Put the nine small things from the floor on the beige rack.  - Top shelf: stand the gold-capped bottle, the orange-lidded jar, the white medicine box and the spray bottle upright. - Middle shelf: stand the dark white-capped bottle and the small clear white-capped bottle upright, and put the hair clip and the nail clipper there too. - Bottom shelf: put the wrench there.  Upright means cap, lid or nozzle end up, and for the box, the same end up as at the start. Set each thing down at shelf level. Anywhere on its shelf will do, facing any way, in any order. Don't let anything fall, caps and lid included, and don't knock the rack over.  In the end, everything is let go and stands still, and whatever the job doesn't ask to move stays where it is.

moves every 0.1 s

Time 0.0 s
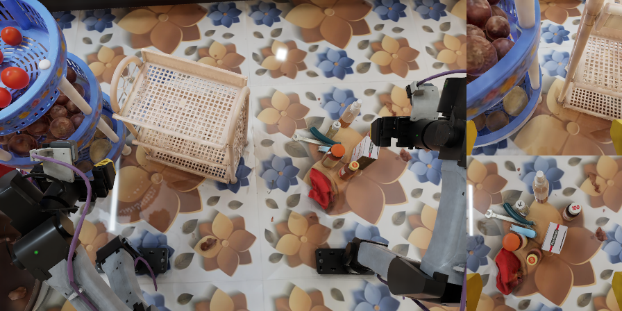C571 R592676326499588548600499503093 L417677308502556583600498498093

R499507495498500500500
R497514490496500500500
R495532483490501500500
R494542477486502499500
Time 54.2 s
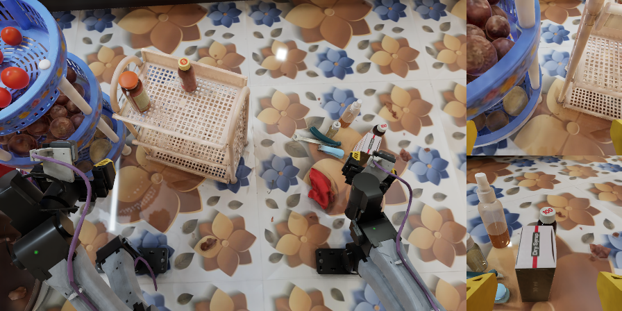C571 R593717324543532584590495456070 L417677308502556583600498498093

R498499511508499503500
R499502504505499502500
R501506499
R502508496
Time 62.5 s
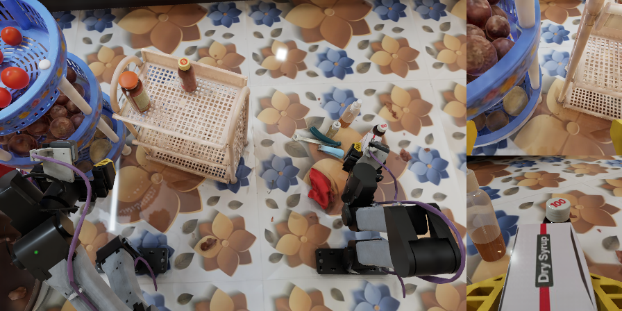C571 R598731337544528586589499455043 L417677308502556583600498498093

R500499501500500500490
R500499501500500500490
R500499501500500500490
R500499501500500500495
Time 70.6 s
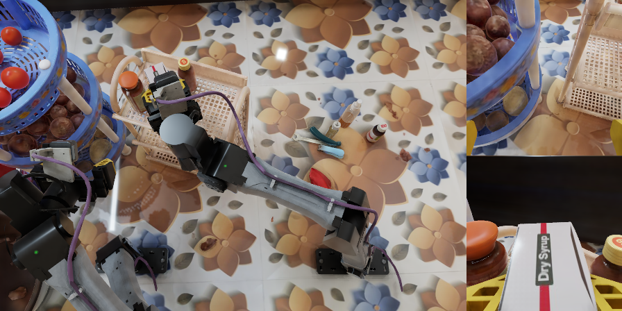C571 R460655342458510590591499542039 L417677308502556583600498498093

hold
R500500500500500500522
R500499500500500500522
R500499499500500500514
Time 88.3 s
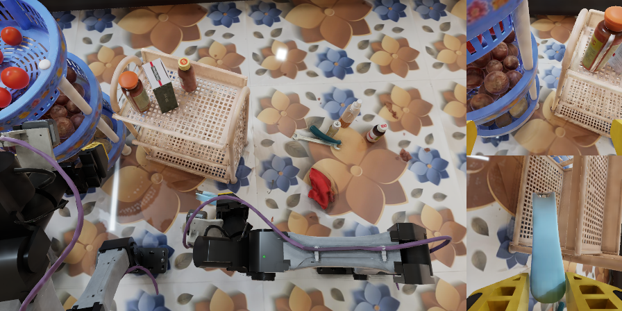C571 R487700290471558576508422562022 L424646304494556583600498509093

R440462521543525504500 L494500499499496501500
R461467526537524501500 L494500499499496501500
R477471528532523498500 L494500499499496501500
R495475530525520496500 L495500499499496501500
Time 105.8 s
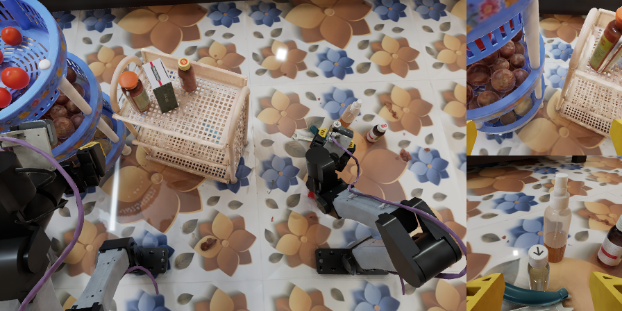C571 R573723344543527586590496456059 L422647304490556582599499513093

R494498505502497502500
R494498505502497501500
R494498505502497501500
R494498505502497502500
R494498505502497502500
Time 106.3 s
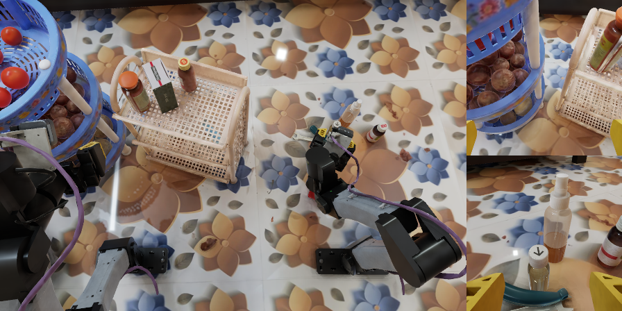C571 R573723344543527586590496456059 L422647304490556582599499513093

R494498505502497502500
R494498505502498502500
R494498505502498502500
R494498505502498502500
R494499505502497502500
R494499505502497502500
R495499505502498502500
R495498504502498502500
R495498504502498502500
R495498504502498502500
R495498504502498502500
R495498504502498502500
R496500506503498502500
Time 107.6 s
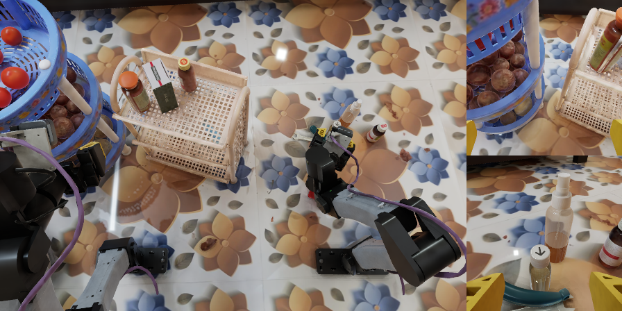C571 R572724344543527586590496457059 L422647304490556582599499513093

R497502508503498501500
R501510508
R505515508502498499500
R506517510502498499500
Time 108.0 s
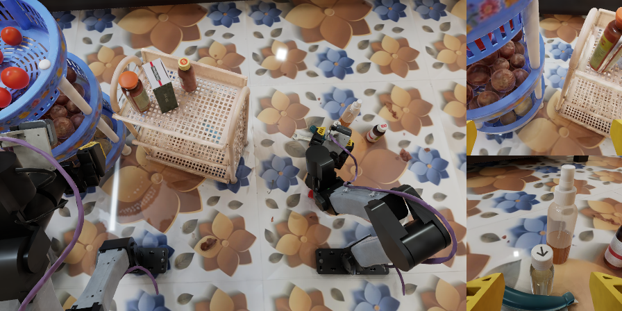C571 R573727347543526586590496456059 L422647304490556582599499513093

R506517511503498499500
R504513514505497500500
R502509517507497501500
R501505517507497501500
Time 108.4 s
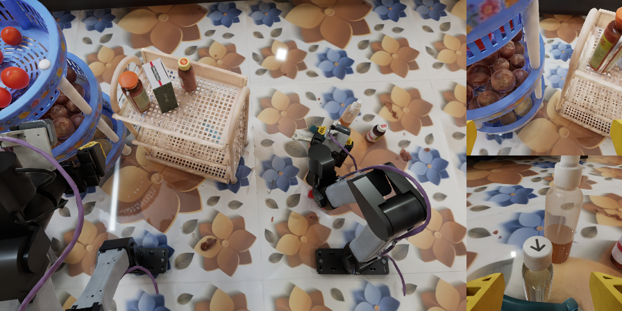C571 R576734351544526586590494456059 L422647304490556582599499513093

R500502516508497501500
R500500516508497501500
R500502514507497501500
R500501512506497500500
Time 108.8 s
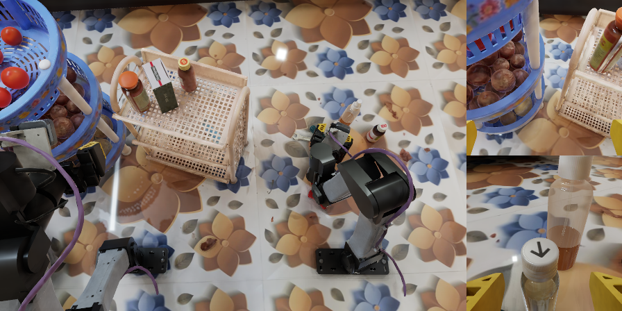C571 R577737355544522587590496456059 L422647304490556582599499513093

R499500510505497500500
R498497506504497500500
R498496504504498501500
R498497502503498501500
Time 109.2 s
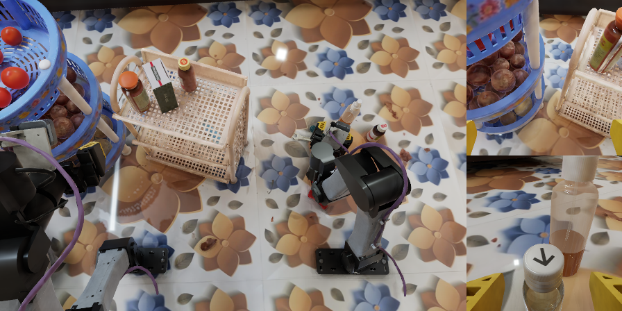C571 R577737356543520588590497457059 L422647304490556582599499513093

R498498502
R498499501
R498500501
R498500501
hold
R498500501
hold
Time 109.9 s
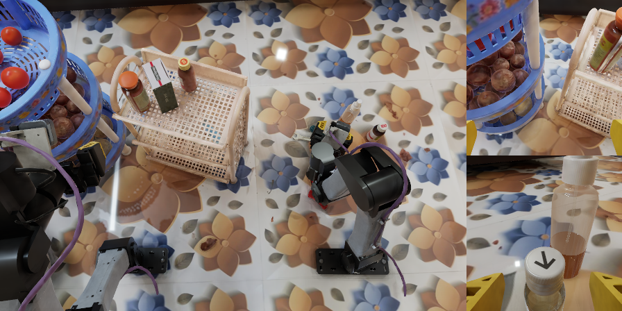C571 R577737356543519588590498457059 L422647304490556582599499513093

hold
hold
hold
hold
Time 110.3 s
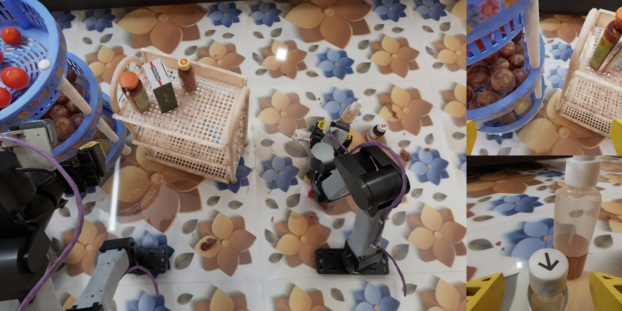C571 R577737357542518589591499458059 L422647304490556582599499513093

hold
R501502499
R501502499
R501501499499500499495
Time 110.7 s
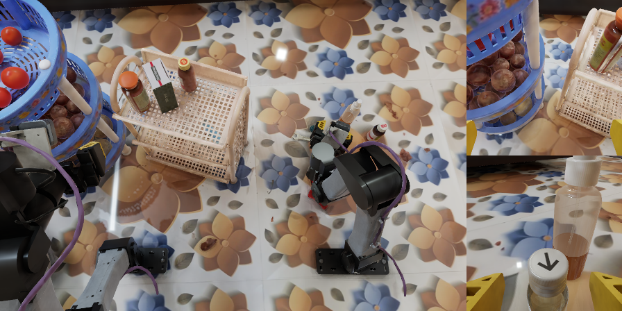C571 R577737357542518589591499458059 L422647304490556582599499513093

R501501499499500499495
R500501499500500500490
R500501499500500500490
R500501499500500500490
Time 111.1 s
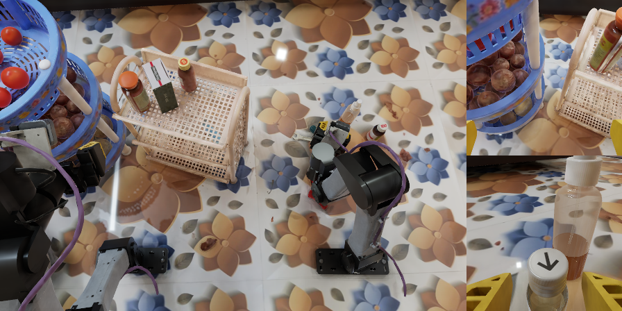C571 R577737357542518589591498458046 L422647304490556582599499513093

R500500499500500500490
R500500499499500500490
R500501499499500500490
R500501499499500500490
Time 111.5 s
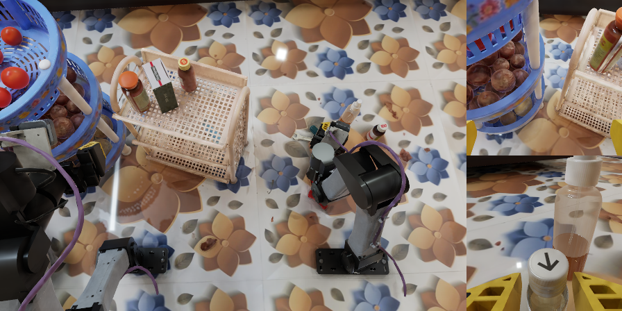C571 R577737357542518589591498458031 L422647304490556582599499513093

R500501499499500500490
R501501499499500500490
R500501498499500500495
R501501498499500500495
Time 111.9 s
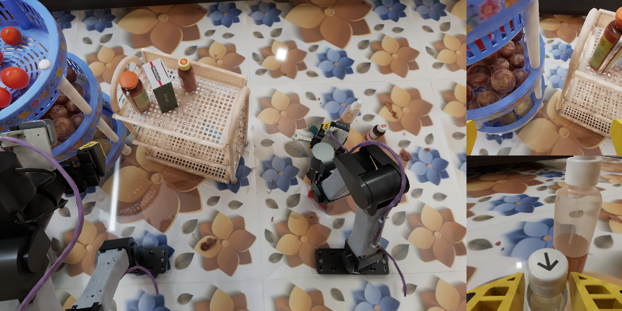C571 R577737357542518589591498458029 L422647304490556582599499513093

R500493498499500500495
R500486498498500499505
R496466494498499498500
R491447490499498497500
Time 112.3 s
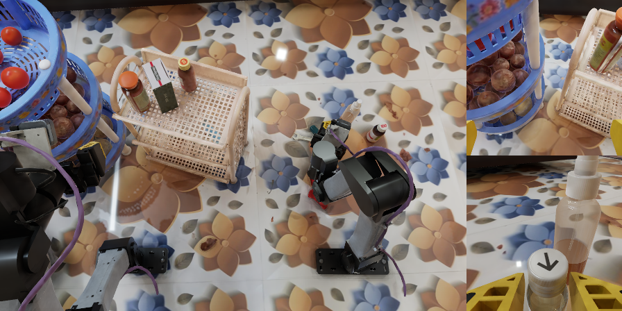C571 R577731357541518589591498458029 L422647304490556582599499513093

R483433482499496494500
R477434475496494490500
R469445466492492485500
R465451462491491481500
